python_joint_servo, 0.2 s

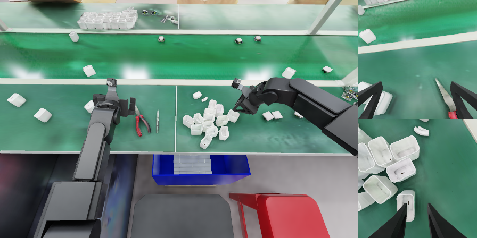R joints -38 37 54 -66 -42 36 45, 589 -221 67, 22 37 -90, 85 -52 -1, 30. L joints 6 -9 -1 86 0 0 -36, 605 264 101, 83 8 -55, -2 -99 -16, 99. Torso joints 12. Base. Camera 216 26 621, 49 -1 -87, 0 -100 0
right.servo_j([-0.661, 0.646, 0.939, -1.148, -0.736, 0.632, 0.784])
right.gripper.move(0.030)
left.servo_j([0.096, -0.155, -0.024, 1.509, -0.004, -0.007, -0.620])
left.gripper.move(0.099)
torso.move(0.012)
base.move(0.000, 0.000, 0.000)

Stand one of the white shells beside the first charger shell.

right.servo_j([-0.659, 0.646, 0.940, -1.148, -0.736, 0.632, 0.784])
right.gripper.move(0.031)
